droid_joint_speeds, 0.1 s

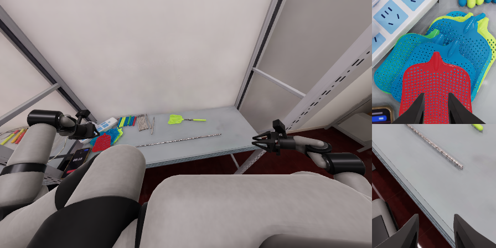R joints 48 45 61 -141 34 23 -78, 360 -272 115, 43 75 -50, 87 -50 -1, 31. L joints 18 64 45 -106 42 74 -30, 425 566 88, 47 5 -88, 14 -99 2, 21. Torso joints 517. Base. Camera 64 62 540, 70 1 -72, 0 -100 -1

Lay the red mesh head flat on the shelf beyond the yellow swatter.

[0.00, 0.00, 0.00, 0.00, 0.00, 0.00, 0.00, 0.66, -0.87, 0.28, -1.32, 0.85, -0.02, -0.29, -0.24, 0.77, 0.000, 0.000, 0.000, 0.01]
